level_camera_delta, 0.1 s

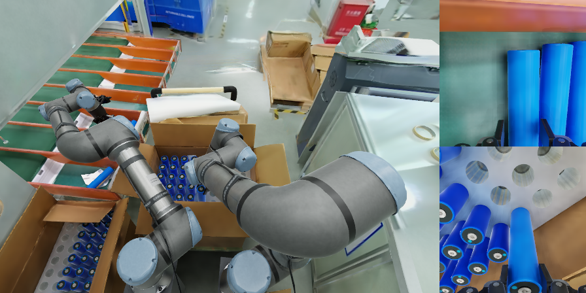R -45 844 440, -30 90 -31, 74 2 -67, 35. L -593 994 902, 31 95 -4, 94 -31 -14, 40. Camera 1063, 2 79 62, 100 -3 0

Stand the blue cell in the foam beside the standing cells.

R500514500500500500465 L503507500500500500501
